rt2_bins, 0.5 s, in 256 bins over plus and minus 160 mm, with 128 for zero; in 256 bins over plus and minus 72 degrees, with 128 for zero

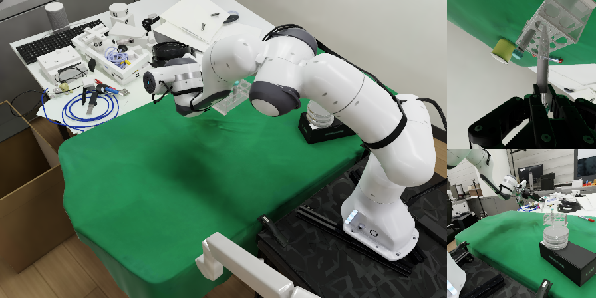R 726 5 172, 17 -88 -44, 82 38 -44, 15. Camera -213 736 1053, 52 -43 -74, -63 -78 1

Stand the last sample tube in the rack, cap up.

0 128 105 133 120 94 122 255
